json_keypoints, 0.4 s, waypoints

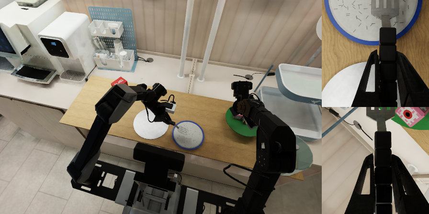R 467 -309 242, 62 -36 -69, -31 71 -64, 16. L 346 34 145, -6 -61 -79, -100 9 0, 16. Camera -95 -41 904, 56 15 -82, 26 -97 0
{"right": {"points": [392.3, -266.2, 325.6, 472.7, -322.0, 253.9, 461.7, -296.6, 230.9]}, "left": {"points": [352.8, 106.8, 240.0, 328.2, 35.7, 144.8, 364.0, 32.5, 144.7]}}

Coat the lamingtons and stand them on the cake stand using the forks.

{"right": {"points": [376.3, -268.5, 339.9, 454.9, -318.5, 263.7, 448.9, -304.4, 250.9]}, "left": {"points": [352.9, 106.7, 240.3, 336.2, 35.0, 145.0, 356.1, 33.2, 145.0]}}
